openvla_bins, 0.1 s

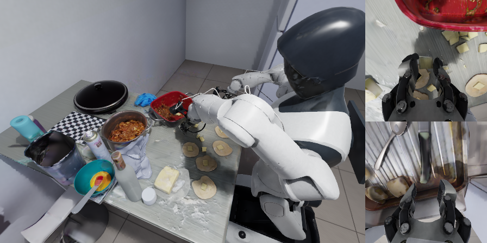R 346 -154 1484, -30 56 77, 41 -65 64, 49. L 13 41 944, -29 41 87, 73 -49 47, 29. Camera 1045, 0 -70 -71

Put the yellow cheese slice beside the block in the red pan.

128 128 128 128 128 128 107 128 118 125 130 129 130 0
